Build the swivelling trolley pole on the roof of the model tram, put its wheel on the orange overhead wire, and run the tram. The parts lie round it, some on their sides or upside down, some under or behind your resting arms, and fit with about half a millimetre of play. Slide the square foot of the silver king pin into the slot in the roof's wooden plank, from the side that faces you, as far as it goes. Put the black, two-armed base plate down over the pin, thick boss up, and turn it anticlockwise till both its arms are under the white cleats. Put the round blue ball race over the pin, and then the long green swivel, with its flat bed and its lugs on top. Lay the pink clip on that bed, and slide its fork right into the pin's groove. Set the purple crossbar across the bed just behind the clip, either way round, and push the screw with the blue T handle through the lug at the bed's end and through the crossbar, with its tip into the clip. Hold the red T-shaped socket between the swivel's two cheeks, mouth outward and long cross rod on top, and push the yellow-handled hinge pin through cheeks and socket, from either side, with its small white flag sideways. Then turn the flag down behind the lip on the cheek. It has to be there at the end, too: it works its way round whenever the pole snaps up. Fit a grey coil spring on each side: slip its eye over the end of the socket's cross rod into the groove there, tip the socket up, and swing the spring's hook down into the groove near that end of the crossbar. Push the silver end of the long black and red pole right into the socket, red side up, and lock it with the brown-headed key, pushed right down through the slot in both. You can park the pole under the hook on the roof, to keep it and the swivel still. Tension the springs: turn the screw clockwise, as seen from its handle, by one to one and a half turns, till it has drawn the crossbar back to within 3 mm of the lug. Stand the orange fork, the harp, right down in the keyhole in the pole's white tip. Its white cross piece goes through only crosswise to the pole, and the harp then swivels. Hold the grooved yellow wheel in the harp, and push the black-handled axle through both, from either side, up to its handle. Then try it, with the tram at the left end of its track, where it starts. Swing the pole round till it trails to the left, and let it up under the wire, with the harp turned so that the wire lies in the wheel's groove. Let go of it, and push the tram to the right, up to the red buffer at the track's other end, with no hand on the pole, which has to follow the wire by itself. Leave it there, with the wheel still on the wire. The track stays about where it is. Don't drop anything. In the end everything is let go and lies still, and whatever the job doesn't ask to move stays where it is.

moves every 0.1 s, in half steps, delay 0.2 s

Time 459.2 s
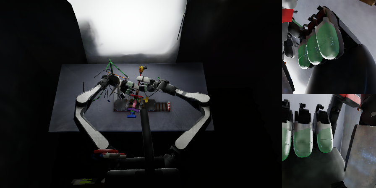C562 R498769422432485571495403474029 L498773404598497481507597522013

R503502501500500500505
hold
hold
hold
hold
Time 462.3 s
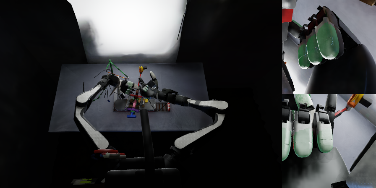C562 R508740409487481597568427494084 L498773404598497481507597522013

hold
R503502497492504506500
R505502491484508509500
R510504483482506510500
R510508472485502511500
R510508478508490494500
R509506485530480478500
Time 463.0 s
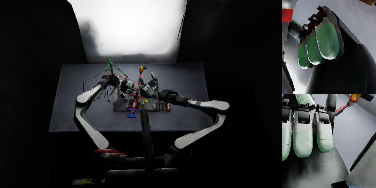C562 R510740407492488599572430498084 L498773404598497481507597522013

R509506492537478469500
R514506498537480469500
R510502498539478468500
R508504499539480468500
R507504497539480468500
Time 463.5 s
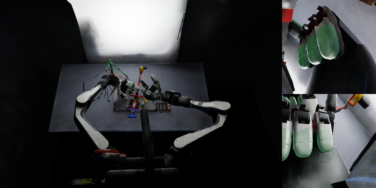C562 R511741404475471592561421492084 L498773404598497481507597522013

R508504499535480470500
R508500499537480469500
R506498499541478469500
R507500501539480470500
R507500501538482471500
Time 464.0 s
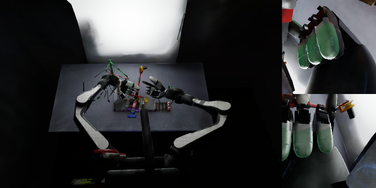C562 R512742402448454572541413474084 L498773404598497481507597522013

R506500499539480470500
R506500499539480470500
R507500501539480470500
R506498499538478471500
R506498499538478473500
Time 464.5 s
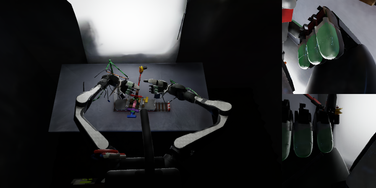C562 R513743400422451540525418448084 L498773404598497481507597522013

R506500499542478471500
R505498502538480473500
R504496500537478473500
R506498498540476472500
R506498498540478472500
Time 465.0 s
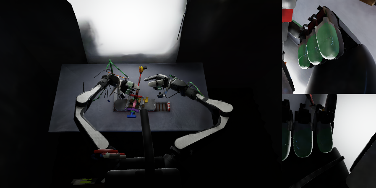C562 R513743399407465507519434427084 L498773404598497481507597522013

R504496498539478475500
R503498497538476473500
R501498497537478473500
R499498494538476473500
R499498494538474473500
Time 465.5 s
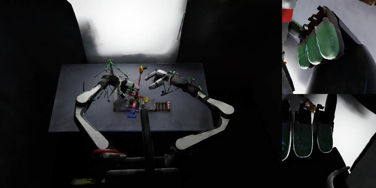C562 R515743398402491480522458412084 L498773404598497481507597522013

R502498495538474473500
R500498496538474473500
R499498494539474475500
R496498491538474473500
R495496489535474474500
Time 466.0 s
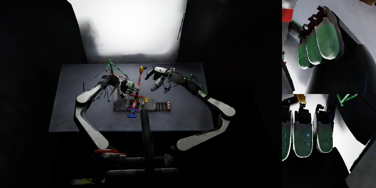C562 R516744398411526462534482408084 L498773404598497481507597522013

R497498493522482484500
R496496495507494497500
R497498497
hold
hold
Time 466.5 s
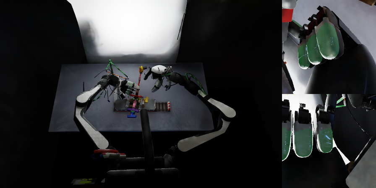C562 R516743397422545458545495411084 L498773404598497481507597522013

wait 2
R501502497514490487500
R503502497529478477500
R500498496536472472500
R496496491535474474500
R493500490538472471500
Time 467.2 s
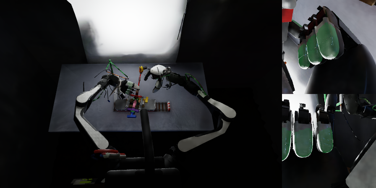C562 R517744397431559458552501415084 L498773404598497481507597522013

R493500488535470470500
R493500490535470470500
R496498491536472472500
R495500489535472470500
R497500488534472468500
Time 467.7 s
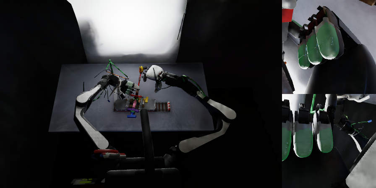C562 R518744396458585468571509431084 L498773404598497481507597522013

R498500490534470468500
R495500489532470469500
R495500489532472469500
R495502489534472468500
R495504489532470467500
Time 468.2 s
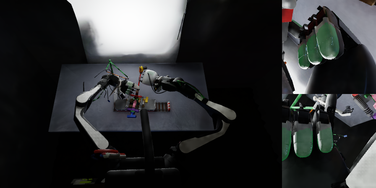C562 R519744394486598487586506450084 L498773404598497481507597522013

R496506486532470467500
R499504487532472467500
R502502488532472467500
R503504488535474470500
R503504486538474473500
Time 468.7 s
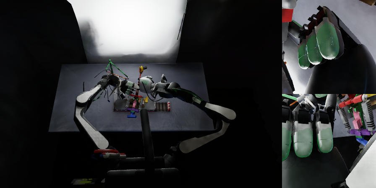C562 R518744393515597520596490473084 L498773404598497481507597522013

R505508481532478484500
R510508478527486493500
R515508478506502504500
R515504480488512512500
R511500491486512513500
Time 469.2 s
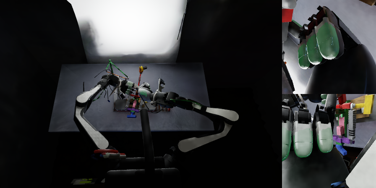C562 R519746389524585547597480486084 L498773404598497481507597522013

R509498496491510508500
R506500499494506502500
hold
hold
hold
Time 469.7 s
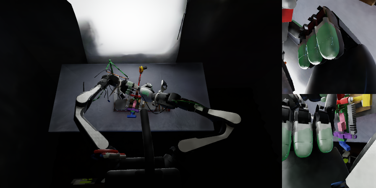C562 R521747387521590538597485481084 L498773404598497481507597522013

hold
L494500501503494501491
L487500501503488501491
L483498501504486500491
L480500500502486499491
L482500499503488501491
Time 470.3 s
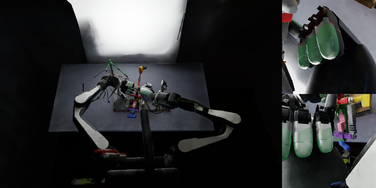C562 R521747387522590538597485481084 L498773405599497485506597523013

L481500497503494503491
L480498498502498506491
L477500497
L475500498501500506491
L475500498501500508491
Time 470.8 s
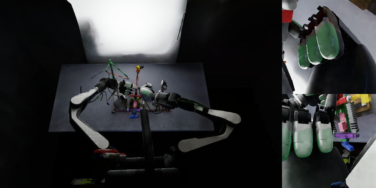C562 R521747387522590538597485481084 L495773405600498493504597525013

L474500496501500508491
L474500496501498506491
L473502494500494504491
L473502494500492504491
L473504492500490504491
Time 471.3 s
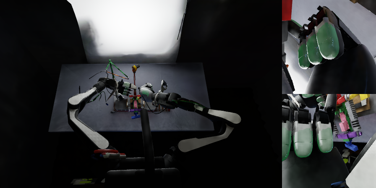C562 R521747387522590538597485481084 L492773405600501495500597526013

L475504493500494504491
L475504491499502507491
L473502492499508509491
L473502492498510510491
L471502493496510511490
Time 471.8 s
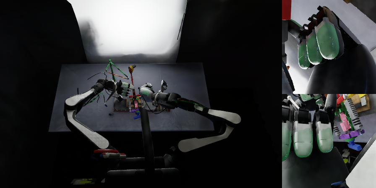C562 R521747387522590538597485481084 L489773404600503500497596526013

L472502490497510512490
L472504490498510512490
L476504491498508510490
L476504491497504508490
L475504487497502508490
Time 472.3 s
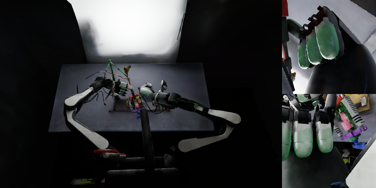C562 R521747387522590538597485481084 L486772403599509494493596526013

L474502485495502509490
L474502485495502509490
L473502483495502509490
L478502485496502506490
L478504483498496505490
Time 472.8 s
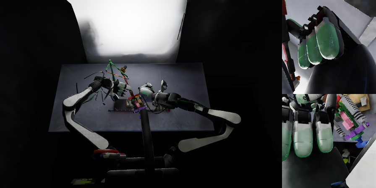C562 R521747387522590538597485481084 L483772402599512493490596525013

L478506483497490503490
L476506480497488503490
L480506483497492503490
L481504480498492505490
L479504481497486503490
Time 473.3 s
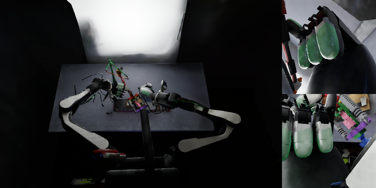C562 R521747387522590538597485481084 L480772401599513501487596523013

L479506476499488503490
L483506481499494503490
L489504485
L493506488497504503490
L492506491497504503490
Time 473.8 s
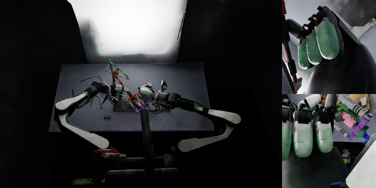C562 R521747387522590538597485481084 L478772399599513511485596522013

L493506490495502504490
L493506490
L494504492
L495504493
L498504494
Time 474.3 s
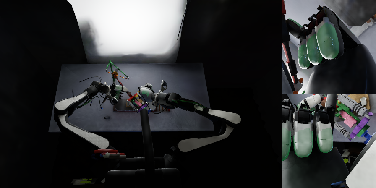C562 R521747387522590538597485481084 L477772399598514511484597521013

L498504496
hold
hold
hold
hold
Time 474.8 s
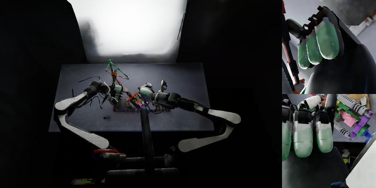C562 R521747387522590538597485481084 L476773398598515511484597520013

L499500494503496503490
L496498491504492505490
L497492493509492505490
L498488494509494507490
L502486495510498509490
L504486494511500511490
L503490497507500506490
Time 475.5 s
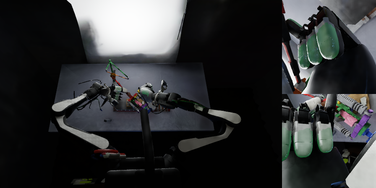C562 R521747387522590538597485481084 L476772397597519517477594525013

L503494497
hold
hold
hold
hold
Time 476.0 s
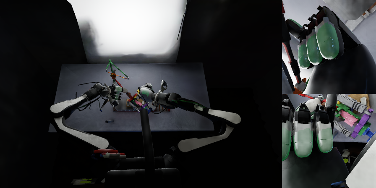C562 R521747387522590538597485481084 L476771397596523517473592528013

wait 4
L503496501
L503494501502500504491
L503492501504500505491
L502492499505502507491
L503494501
hold
L500498500502500499528
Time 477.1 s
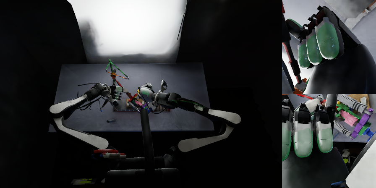C562 R521747387522590538597485481084 L476770397595526518470591529013

L500498500502500499528
L501498502502500499522
L502496504501500497514
L502498504499500498509
L499498503500498500507
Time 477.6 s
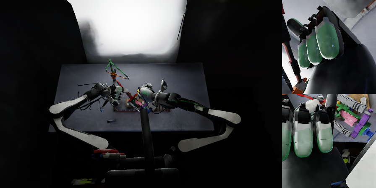C562 R521747387522590538597485481084 L476770396595527517469590530028

L499500503500498500506
L502500499500500500505
hold
hold
hold
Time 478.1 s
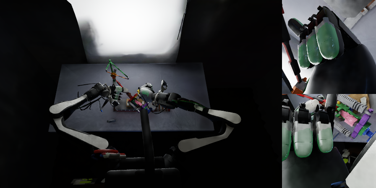C562 R521747387522590538597485481084 L476770396595527517469590530032

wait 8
L480500483
L460500463503502501500
L449500461512516508496
L447500468522528515500
L457496486529532512491
L464496492531534511492
L468496496531536511486
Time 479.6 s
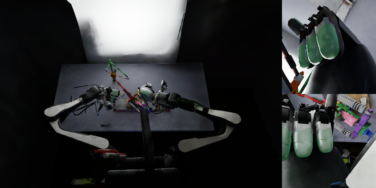C562 R521747387522590538597485481084 L468770389595531506470585543031

L471496497532538508489
L469498498535534507488
L470500500538530508493
L472506495541528511494
L475510493544524512500
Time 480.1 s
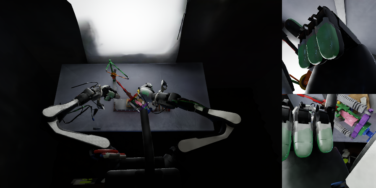C562 R521747387522590538597485481084 L463770387591539485482569570015

L477524488544522516500
L481530491542516517500
L482540488542520521494
L484544487541518524494
L484550487540518527500
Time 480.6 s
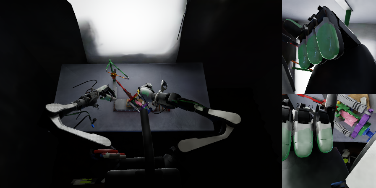C562 R521747387522590538597485481084 L456775385579559484494533594006

L487554484537520525500
L487556484536524524500
L485558485535526522500
L486550487529522518500
L489544489523520514500
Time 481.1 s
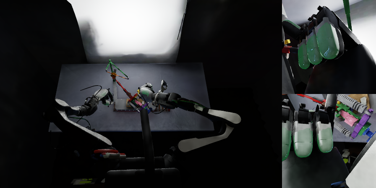C562 R521747387522590538597485481084 L451785383562578495506502600000

L492530492517514508500
L494522496511510506500
L497512497506504504500
L500506500
hold
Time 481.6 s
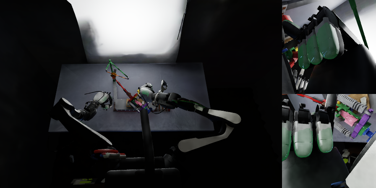C562 R521747387522590538597485481084 L448794381552585502522485596000

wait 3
L515500500
L531498502502502499500
L539496501
L542496497
L538500497
